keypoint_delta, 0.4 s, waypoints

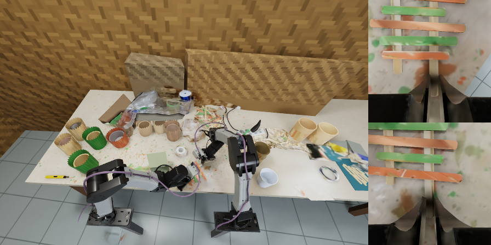R 124 883 423, -56 76 -35, -51 2 86, 10. L 26 883 310, 63 69 36, 49 1 -87, 10. Camera 903, 1 76 65, 100 -1 0

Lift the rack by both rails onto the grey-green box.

R500494500491500510501498493 L501496500497498508507498491
